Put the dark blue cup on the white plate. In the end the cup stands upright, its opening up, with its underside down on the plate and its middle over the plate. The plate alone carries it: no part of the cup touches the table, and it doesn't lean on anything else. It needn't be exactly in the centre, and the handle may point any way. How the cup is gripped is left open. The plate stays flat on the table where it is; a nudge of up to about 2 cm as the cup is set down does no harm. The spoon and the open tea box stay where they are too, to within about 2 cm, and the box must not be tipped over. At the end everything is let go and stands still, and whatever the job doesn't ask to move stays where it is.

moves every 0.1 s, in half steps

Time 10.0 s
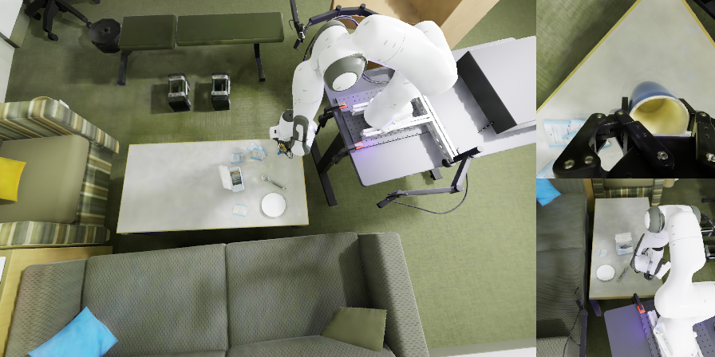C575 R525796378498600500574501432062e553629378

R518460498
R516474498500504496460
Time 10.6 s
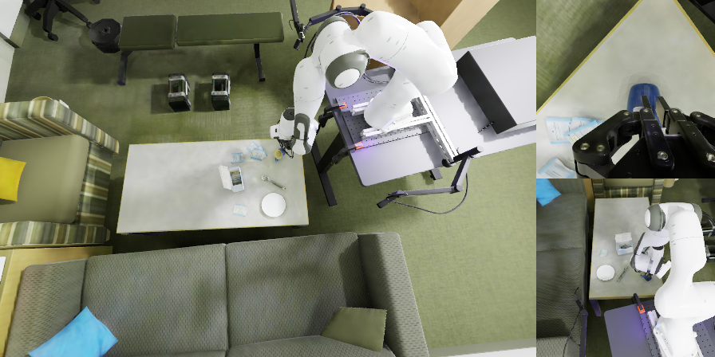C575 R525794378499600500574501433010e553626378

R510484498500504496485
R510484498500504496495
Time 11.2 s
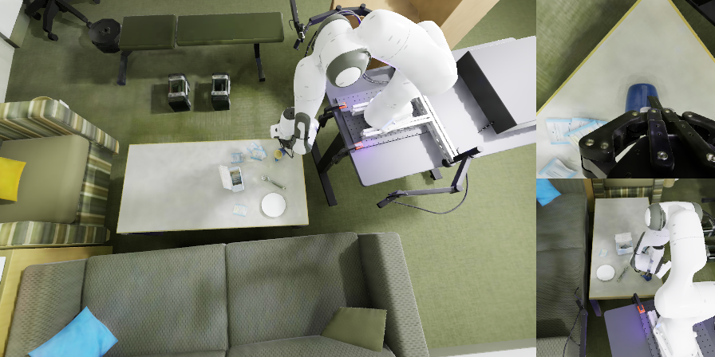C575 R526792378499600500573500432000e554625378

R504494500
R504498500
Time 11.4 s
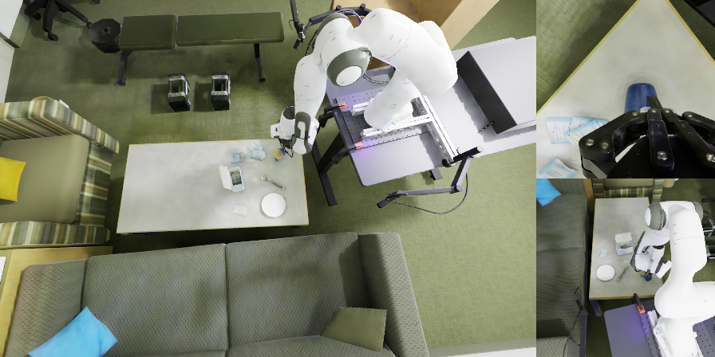C575 R526792378500600500573500431000e554624378

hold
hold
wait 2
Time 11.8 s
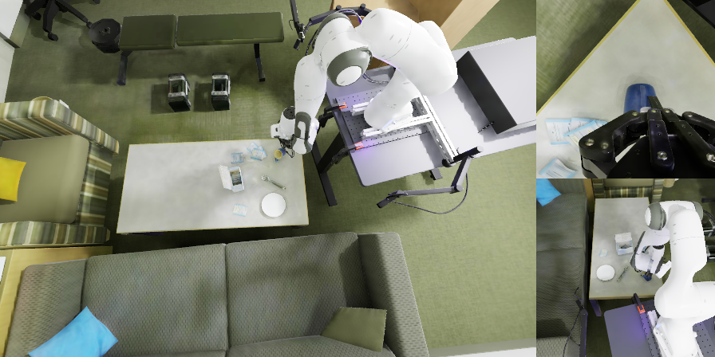C575 R527792378500600500573500431000e554624378

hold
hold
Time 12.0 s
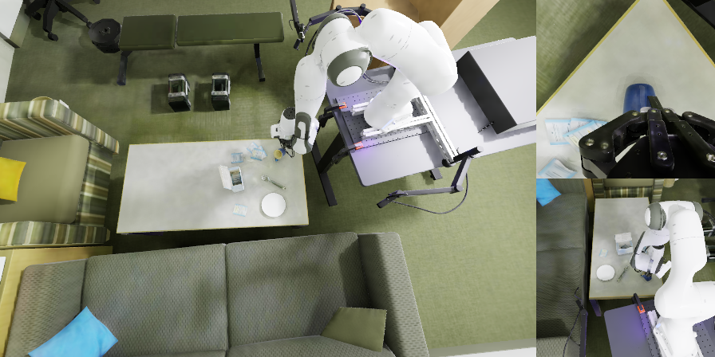C575 R527792378500600500573500431000e554624378

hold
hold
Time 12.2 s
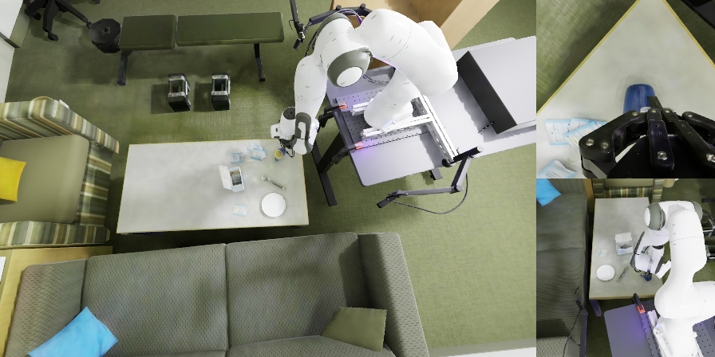C575 R527792378500600500573500431000e554624378

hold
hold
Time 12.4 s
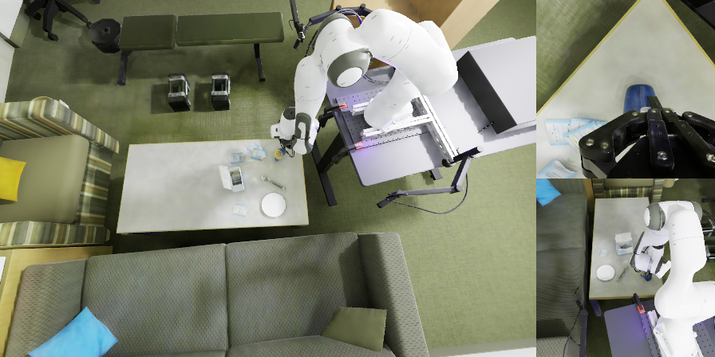C575 R527792378500600500573500431000e554624377

hold
R498494500504500496540
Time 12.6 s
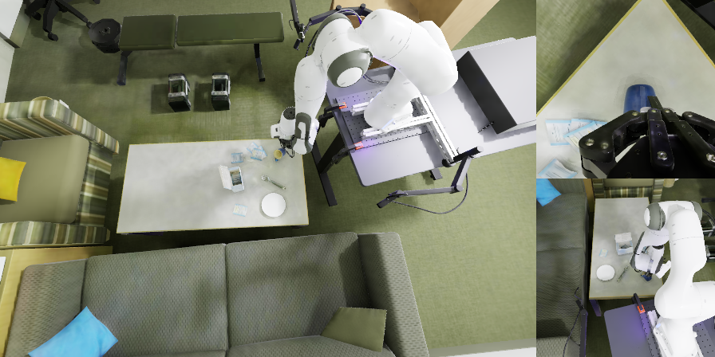C575 R527792378501600500573500431001e554623377

R498488500510500490540
R492478494522498482540
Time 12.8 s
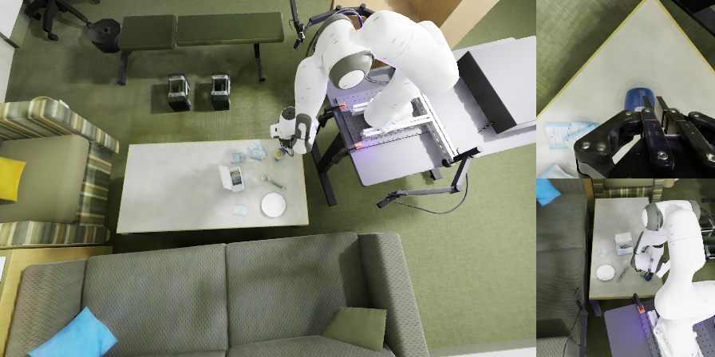C575 R528791379505600503573499432016e555622373

R484472488530496476540
R474470476536496474540
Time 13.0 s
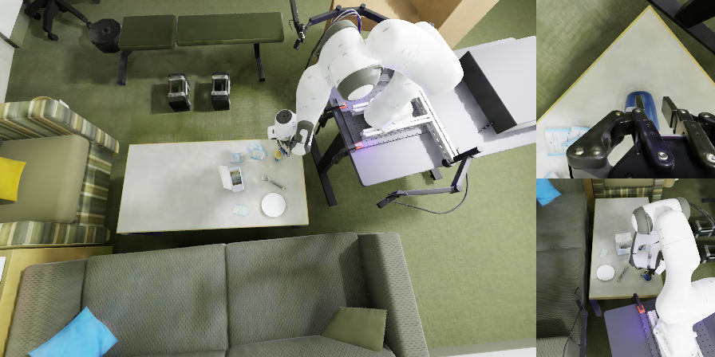C575 R527788379512599511574498432035e559621361

R468474470538494472540
R466488472540494470540
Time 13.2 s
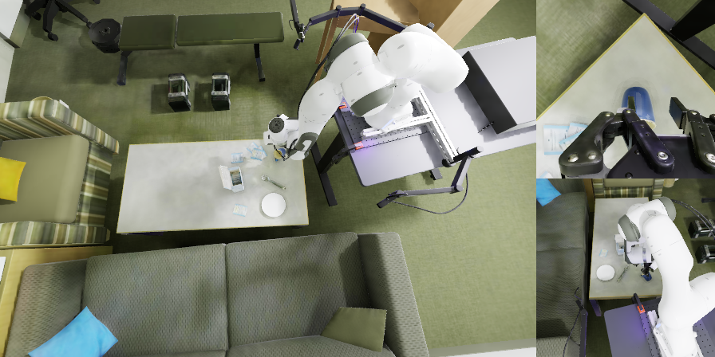C575 R526784375520596520574498433053e564620349

R464504484542494470539
R462522496538494472530
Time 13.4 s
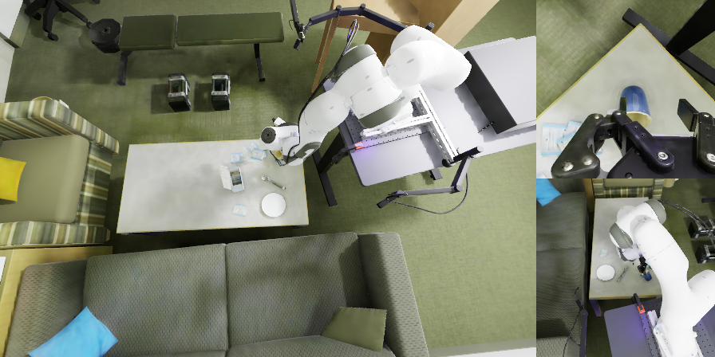C575 R525781373528591530575499434071e568623342

R462536502536494474521
R468546504526494480512
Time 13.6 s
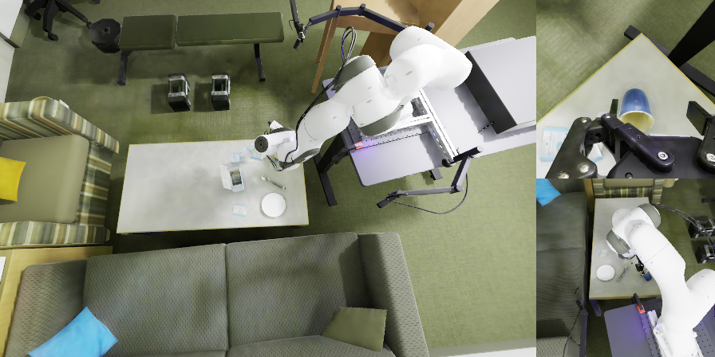C575 R523781372534586538575499434086e569627339

R474550504518494486500
R482546504510496492500
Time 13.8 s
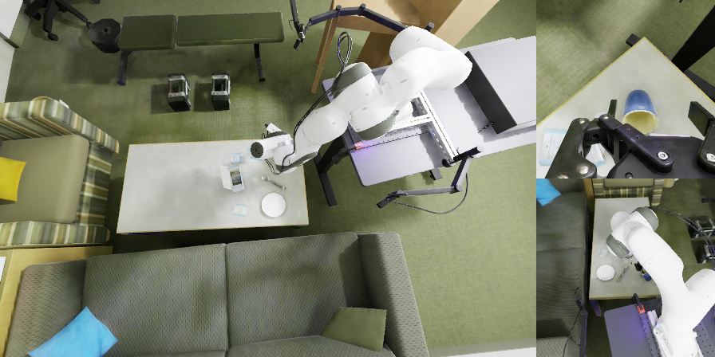C575 R521782372537583542576500435088e569632338

R488540502506496496500
R492534500
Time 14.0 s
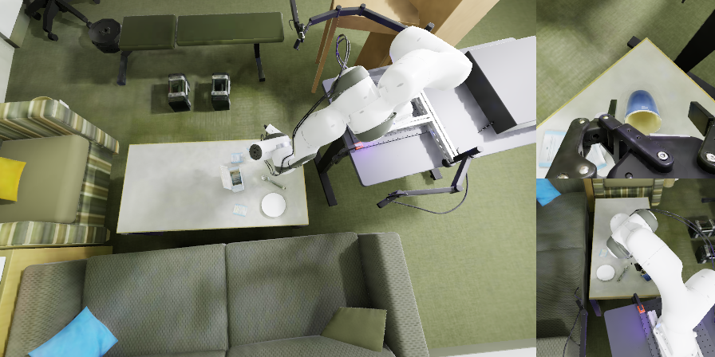C575 R521783373537582544576500435088e569634338

R494528498
R496526498
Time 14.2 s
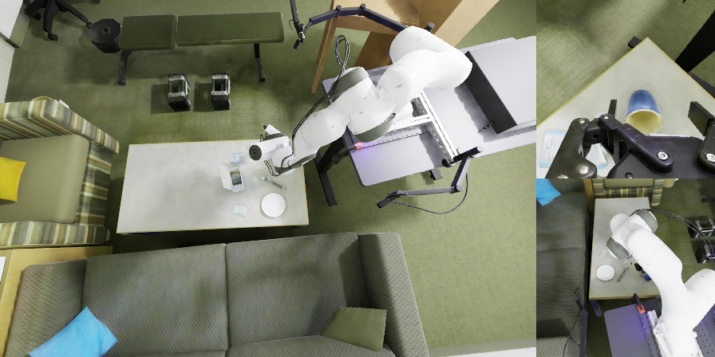C575 R520783373537582544576501435088e569635338

R498526498
R498526498
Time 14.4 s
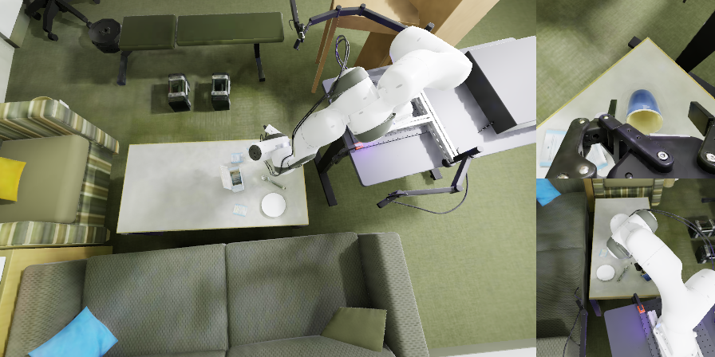C575 R520783373537582544576501435088e569635338

R500526498
R500524498
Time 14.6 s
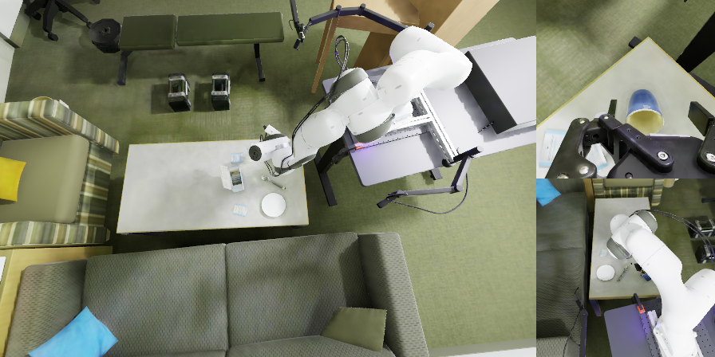C575 R520784373537582544576501435088e569636338

R500522498
R500518496
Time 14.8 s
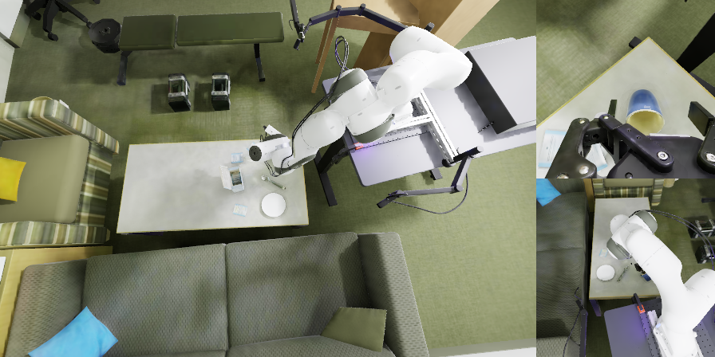C575 R520784373537582545576501435088e569636338

R500518496
R500518496
R500518496
R500518496
R500518496
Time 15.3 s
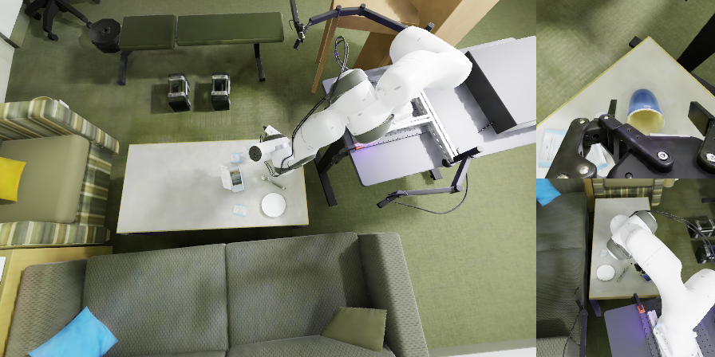C575 R520785373537582545576501436088e569636338

R500516498
R502512498
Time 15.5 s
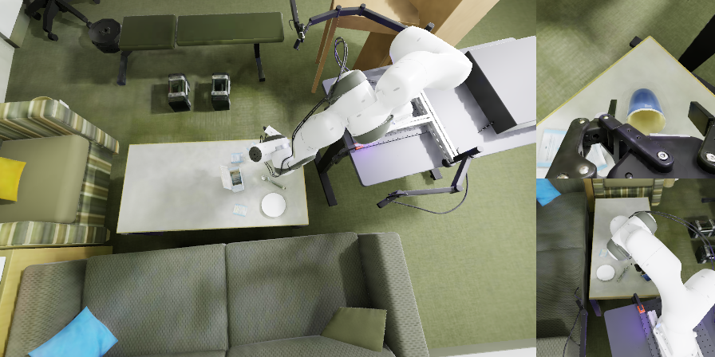C575 R520786373537581545577501436088e569637338

R502508496
R500504496
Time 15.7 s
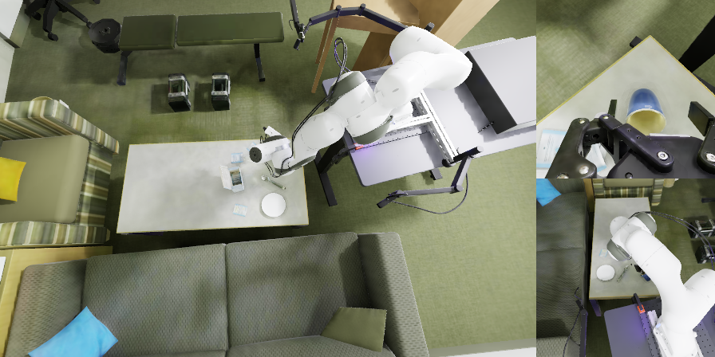C575 R520787373537581545577501436088e569638338

R500500496
hold
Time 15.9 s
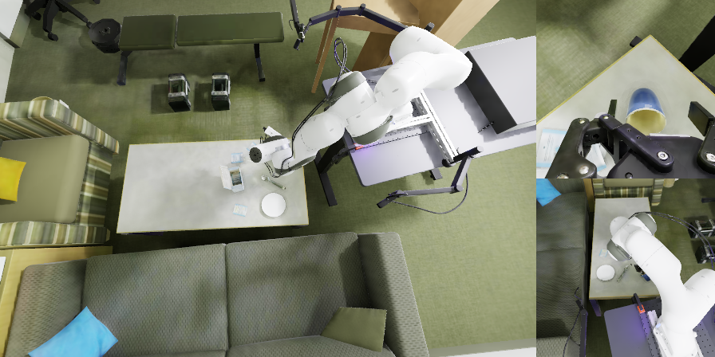C575 R520787373537581545577501436088e569639338

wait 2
R500516498498504500500
R498536498498506500500
R496558498498508500500
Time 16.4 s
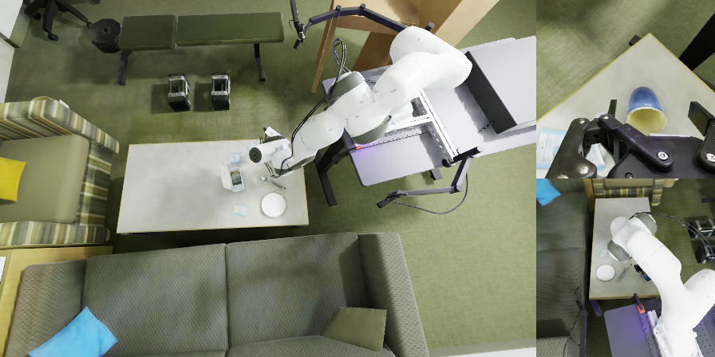C575 R520789373537581545576501435088e568640339

R496576500498508500500
R496580500498506500500
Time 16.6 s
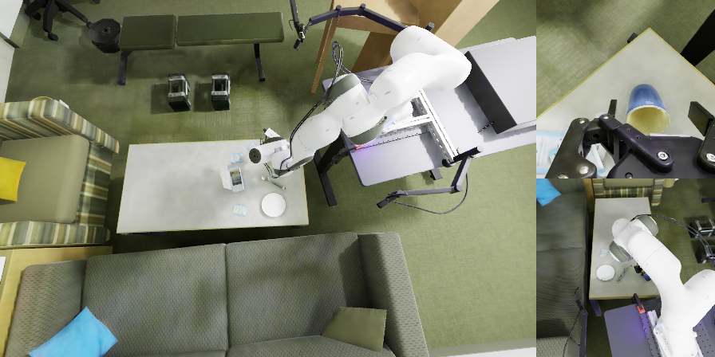C575 R520793373538582544575500434088e567644340

R496580500
R494570498
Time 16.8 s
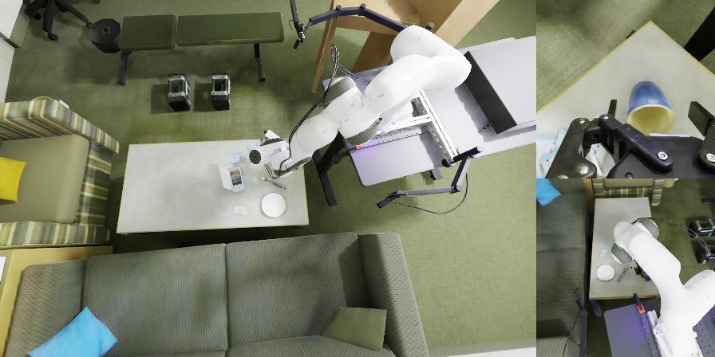C575 R520799373538582543575500434088e566649342

R494562496
R494548496
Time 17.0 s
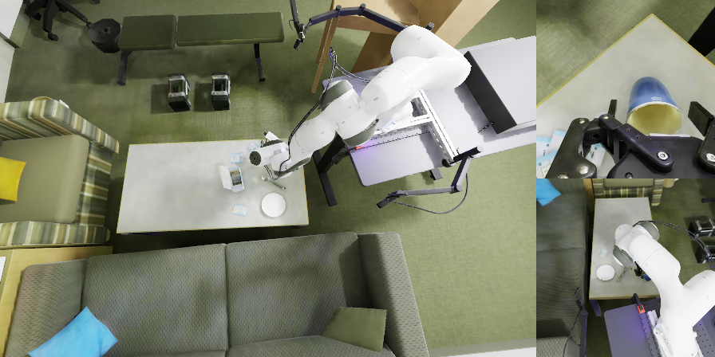C575 R520803373538582543575500433088e566653343

R494536496
R494522498500502500460e492522520
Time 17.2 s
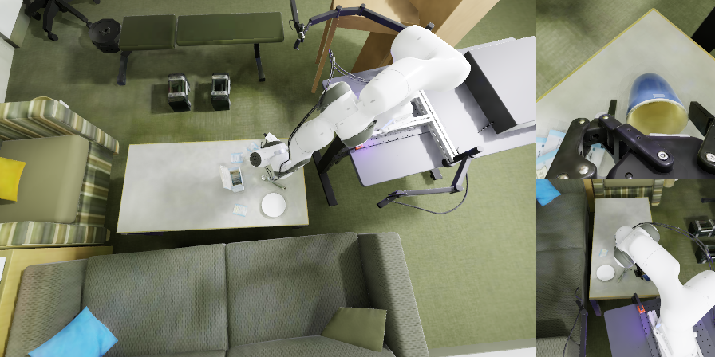C575 R520806373538582543575500433086e566655344

R494512498500502500460e492510518
R496506498500502500460
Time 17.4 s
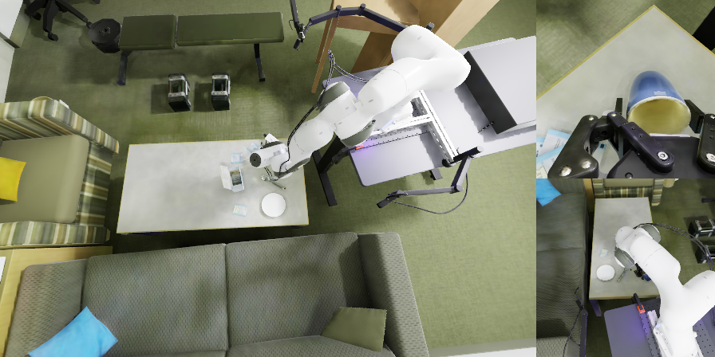C575 R520807373538582543574500433070e566656345

R496502500498502500460
R498500500500502500460
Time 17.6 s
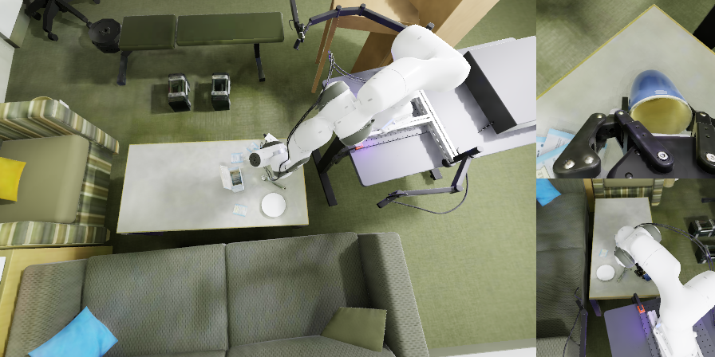C575 R520807373539582543574500433062e565656346

R500500498500500500460
R500500498500500500460
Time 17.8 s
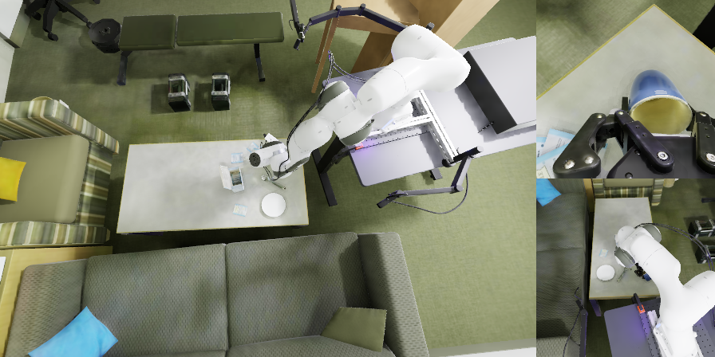C575 R520807373539582543574500433062e565656346

R500500498500500500460
hold
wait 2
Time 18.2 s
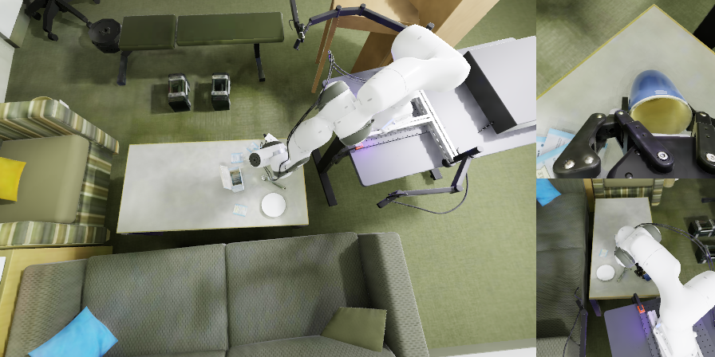C575 R520807373538582543574500433062e565656346

hold
R502488500
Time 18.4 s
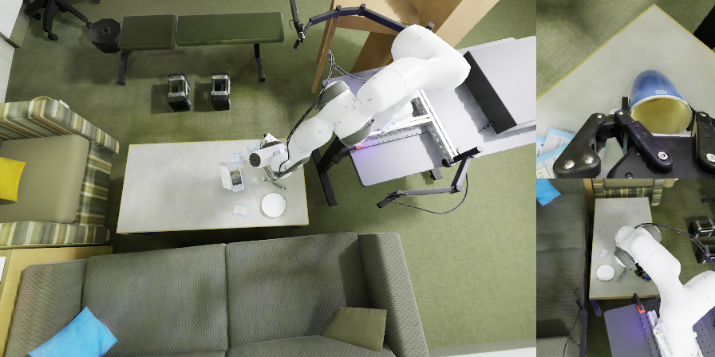C575 R520807373538582543574500433062e565656346

R506474500
R508454500
R510434502
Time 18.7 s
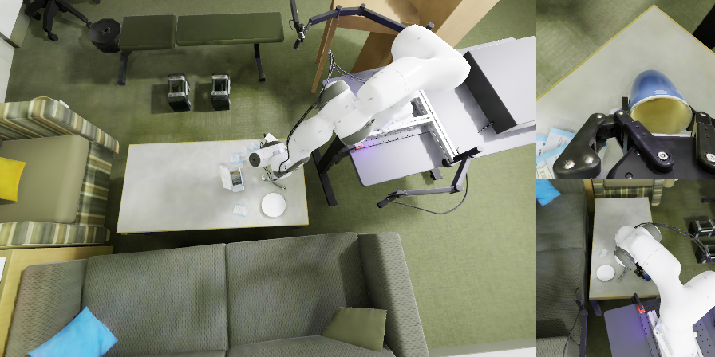C575 R519805373538582543574500433062e565655345

R512422502
R514416502
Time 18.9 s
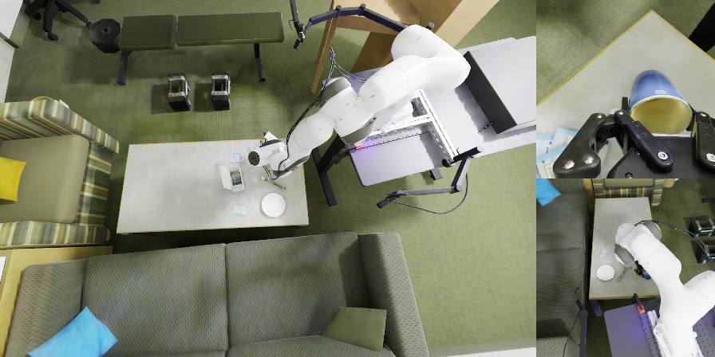C575 R519802372539582542573500432062e565651345

R516424502
R516434506e504426488
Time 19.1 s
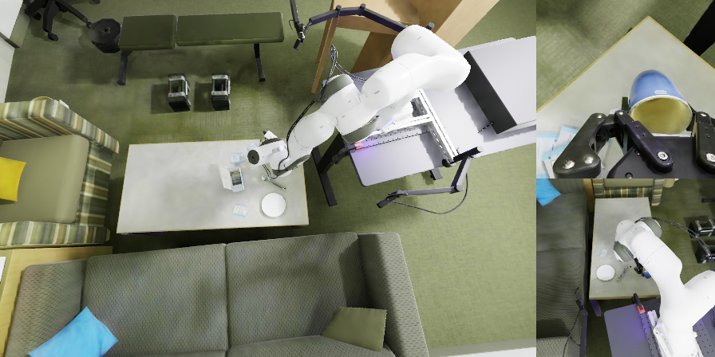C575 R519797372539582542573500432062e565647344

R516452508e504444490
R516466508
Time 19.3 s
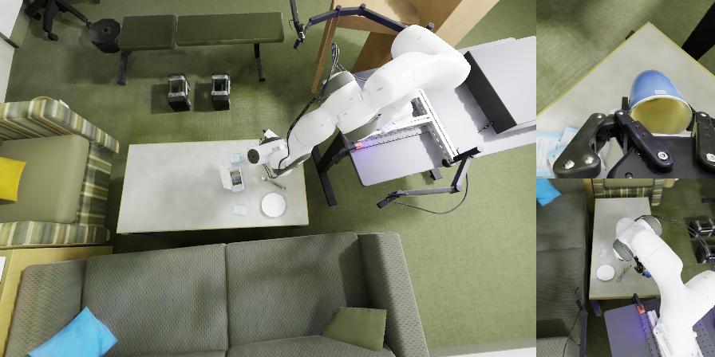C575 R519795372539582543573500432062e565645344

R516476506
R514482504
